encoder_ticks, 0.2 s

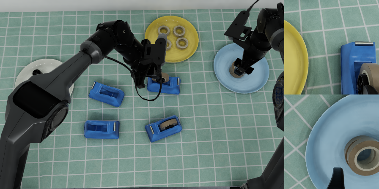R joints -6 117 -87 -1 63 -61, 398 -347 76, 4 0 -100, 79 -61 3, 72. L joints -32 128 -108 -37 62 81, 359 -74 83, -8 -58 -81, -99 15 -1, 12. Camera -1 0 858, 35 -3 -93, -3 -100 3
1976,3378,1060,2031,2764,1352,72,1682,3508,814,1631,2758,2971,12

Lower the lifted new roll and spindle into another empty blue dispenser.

1976,3378,1060,2031,2764,1352,72,1684,3503,830,1621,2746,2980,0
